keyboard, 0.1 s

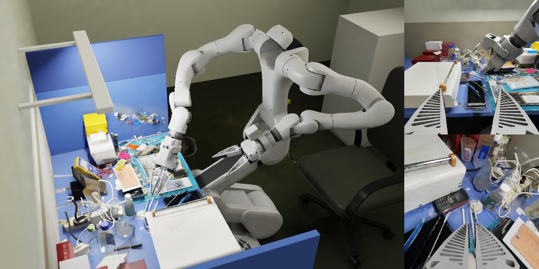R -193 1176 1296, -33 79 -51, -94 -20 29, 12. L 76 1066 1329, -87 39 -32, -34 1 94, 119. Camera 1228, 0 56 83, 100 0 0

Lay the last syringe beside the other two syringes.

R> d4 r16 w4 z40
